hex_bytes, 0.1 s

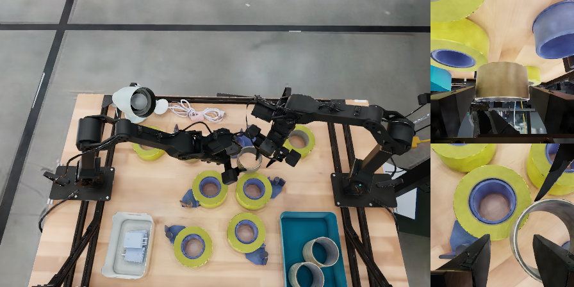R 157 891 348, -30 87 -40, -80 0 60, 36. L 88 926 366, 76 65 9, -13 1 99, 76. Camera 1040, 0 91 42, 100 0 0

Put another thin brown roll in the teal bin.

8067F48108038007ED8DA7F47F68138008008008BF
